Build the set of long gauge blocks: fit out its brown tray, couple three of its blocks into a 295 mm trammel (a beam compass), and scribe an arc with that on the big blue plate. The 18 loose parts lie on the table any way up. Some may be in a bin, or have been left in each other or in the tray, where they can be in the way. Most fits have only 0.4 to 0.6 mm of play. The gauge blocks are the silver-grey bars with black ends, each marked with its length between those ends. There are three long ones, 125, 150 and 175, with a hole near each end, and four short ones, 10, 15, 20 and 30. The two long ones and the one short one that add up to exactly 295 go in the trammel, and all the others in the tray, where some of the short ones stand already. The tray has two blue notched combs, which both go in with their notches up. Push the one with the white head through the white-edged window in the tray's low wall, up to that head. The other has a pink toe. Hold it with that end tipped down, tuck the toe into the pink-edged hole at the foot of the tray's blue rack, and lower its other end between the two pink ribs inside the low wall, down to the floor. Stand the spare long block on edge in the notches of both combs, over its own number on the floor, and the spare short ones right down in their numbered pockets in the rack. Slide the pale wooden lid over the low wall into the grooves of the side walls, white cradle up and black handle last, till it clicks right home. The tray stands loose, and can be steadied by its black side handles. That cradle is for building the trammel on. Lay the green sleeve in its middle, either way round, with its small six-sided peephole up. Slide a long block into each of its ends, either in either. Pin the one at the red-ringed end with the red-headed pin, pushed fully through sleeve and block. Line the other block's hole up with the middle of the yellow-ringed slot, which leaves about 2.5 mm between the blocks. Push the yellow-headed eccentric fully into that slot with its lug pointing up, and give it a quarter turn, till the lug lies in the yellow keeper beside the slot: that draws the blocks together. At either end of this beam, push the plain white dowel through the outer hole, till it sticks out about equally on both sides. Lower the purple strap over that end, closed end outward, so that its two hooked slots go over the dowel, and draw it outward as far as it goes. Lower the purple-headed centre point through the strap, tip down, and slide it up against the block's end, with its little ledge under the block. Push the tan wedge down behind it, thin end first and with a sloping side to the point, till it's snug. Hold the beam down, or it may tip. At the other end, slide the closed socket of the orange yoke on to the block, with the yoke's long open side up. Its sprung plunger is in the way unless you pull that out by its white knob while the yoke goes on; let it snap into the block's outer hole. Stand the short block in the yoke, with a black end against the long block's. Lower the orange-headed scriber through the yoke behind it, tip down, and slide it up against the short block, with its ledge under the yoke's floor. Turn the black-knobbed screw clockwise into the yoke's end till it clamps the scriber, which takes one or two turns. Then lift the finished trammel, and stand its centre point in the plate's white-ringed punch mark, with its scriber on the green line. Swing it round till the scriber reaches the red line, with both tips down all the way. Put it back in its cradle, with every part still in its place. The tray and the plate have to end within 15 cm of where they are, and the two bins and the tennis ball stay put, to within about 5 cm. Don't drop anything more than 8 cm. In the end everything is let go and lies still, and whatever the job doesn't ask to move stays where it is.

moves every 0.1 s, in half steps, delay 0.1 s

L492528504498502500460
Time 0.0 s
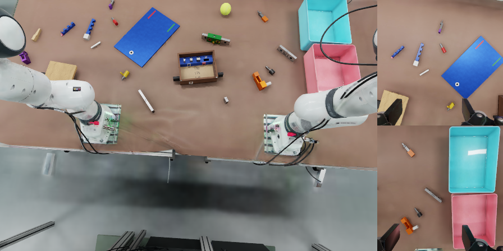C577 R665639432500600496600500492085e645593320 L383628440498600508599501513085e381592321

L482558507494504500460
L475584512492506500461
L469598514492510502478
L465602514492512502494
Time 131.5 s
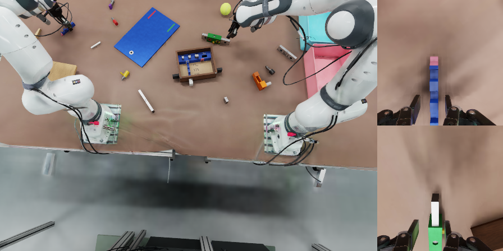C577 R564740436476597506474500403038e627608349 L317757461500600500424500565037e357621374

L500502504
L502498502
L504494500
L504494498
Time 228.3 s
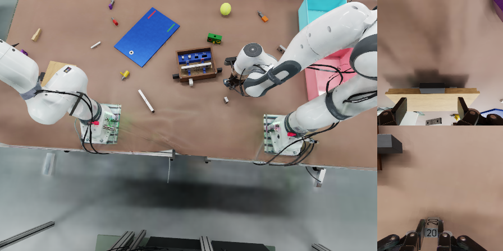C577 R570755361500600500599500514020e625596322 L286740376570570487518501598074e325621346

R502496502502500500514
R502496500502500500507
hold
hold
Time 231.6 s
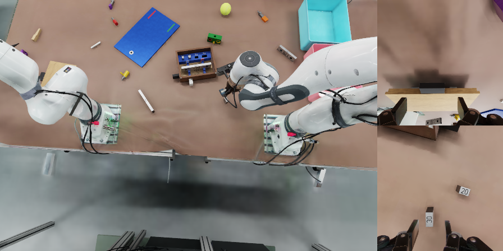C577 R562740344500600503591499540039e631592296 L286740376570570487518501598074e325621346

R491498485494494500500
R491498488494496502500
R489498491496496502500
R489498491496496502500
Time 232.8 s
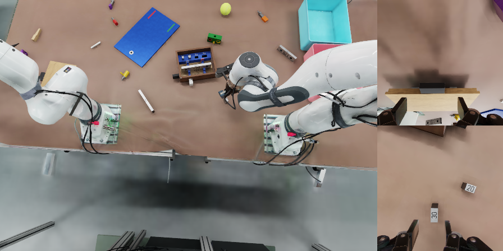C577 R560739342500600501590500543039e632592295 L286740376570570487518501598074e325621346

hold
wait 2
R502524496498502500500
R502542496
R504550496498504500500
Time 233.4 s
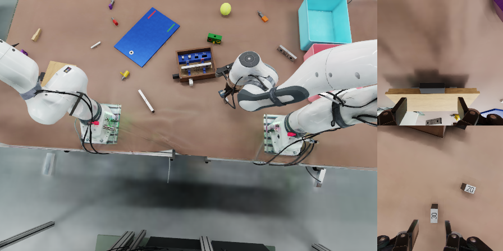C577 R560739342500600501590500543039e631592295 L286740376570570487518501598074e325621346

R502558496
R502558498
R500554496
R500548496
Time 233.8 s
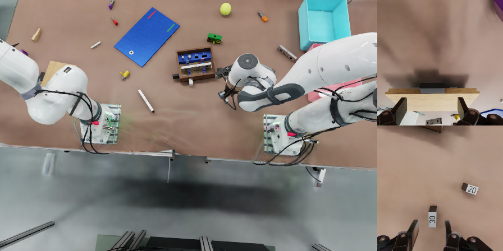C577 R561744342500600500591500542039e628592301 L286740376570570487518501598074e325621346

R498538494
R498532494
R496530494
R496530494
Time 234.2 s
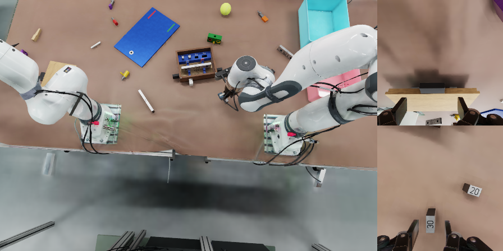C577 R561749342501600500591500542039e625593307 L286740376570570487518501598074e325621346

R496532492
R496530492
R496524492
R496520492
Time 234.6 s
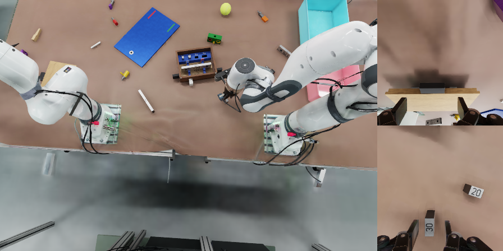C577 R561751342501600501591499542039e624593310 L286740376570570487518501598074e325621346

R494514494
R494512496
R494512496
R496512496
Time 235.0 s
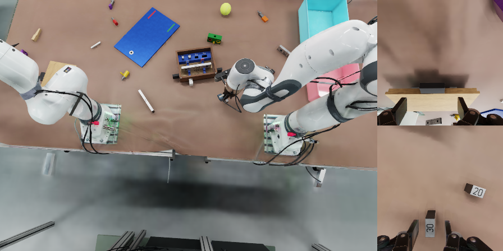C577 R561751342500600501591499542039e624594312 L286740376570570487518501598074e325621346

R500510496
R500508496
hold
hold
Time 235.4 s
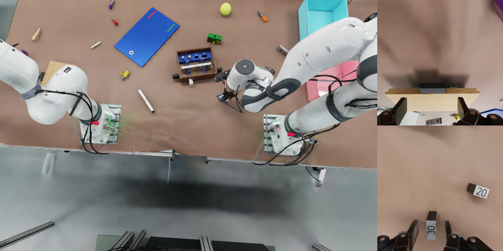C577 R561753342500600500591501541039e623594314 L286740376570570487518501598074e325621346

hold
R500496500
R500496500
R500496500
R500496500
R500496502
R500496502
R500496504
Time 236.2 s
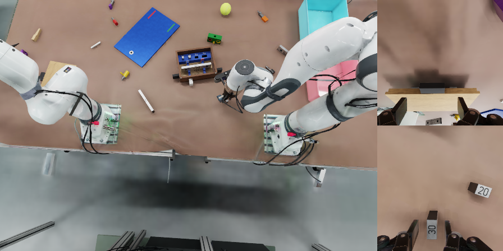C577 R560753341499600500591501541039e623594315 L286740376570570487518501598074e325621346

R500496504
R502496504
R502496504
R502496504
R502498502
hold
R504500500
R504500498
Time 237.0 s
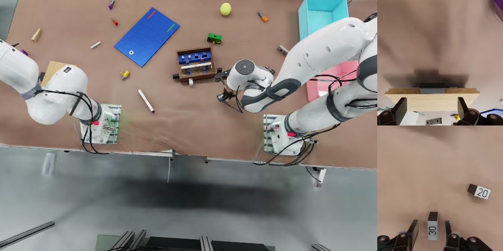C577 R560753342499600500591501541039e623594314 L286740376570570487518501598074e325621346

R504500498
R504500498
R504500498
R504500498
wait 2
R502500500500502500462
R502500500500502500462
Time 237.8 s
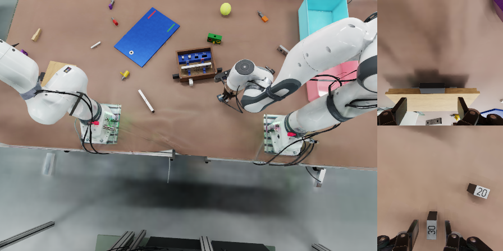C577 R560753342500600500591500541038e623594314 L286740376570570487518501598074e325621346

R502500500500502500463
R502500500500502500478
R502500500500502500487
R500500500500500500487
